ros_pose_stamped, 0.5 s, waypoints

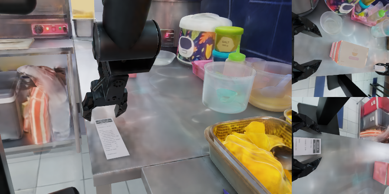R 154 -193 21, 5 57 -82, 99 -10 -1, 75. L 426 409 264, -4 -47 -88, -100 9 0, 75. Camera -42 -861 399, 41 81 -41, 90 -44 3
right_pose: {position: {x: 0.1541, y: -0.1932, z: 0.0211}, orientation: {x: -0.709, y: -0.638, z: -0.221, w: 0.204}}
right_gripper: {position: 0.0751}
left_pose: {position: {x: 0.4265, y: 0.4087, z: 0.2636}, orientation: {x: 0.656, y: -0.715, z: 0.165, w: 0.178}}
left_gripper: {position: 0.0751}

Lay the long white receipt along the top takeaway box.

right_pose: {position: {x: 0.1548, y: -0.1922, z: 0.0070}, orientation: {x: -0.709, y: -0.637, z: -0.223, w: 0.203}}
right_gripper: {position: 0.0753}
left_pose: {position: {x: 0.4265, y: 0.4088, z: 0.2637}, orientation: {x: 0.655, y: -0.716, z: 0.165, w: 0.178}}
left_gripper: {position: 0.0742}
